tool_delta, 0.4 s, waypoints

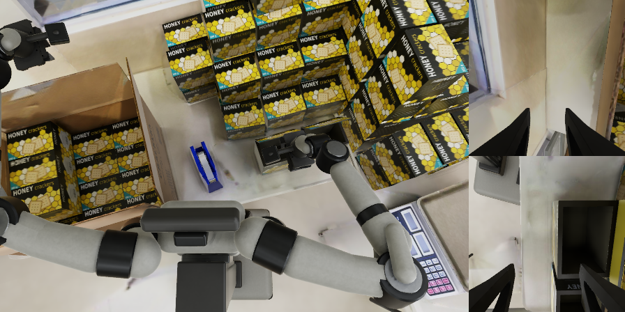R 133 939 286, -22 97 -1, -27 -5 96, 59. L -502 683 498, 2 90 43, 25 41 -88, 31. Camera 1176, -3 95 30, 100 3 0

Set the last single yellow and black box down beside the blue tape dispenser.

done
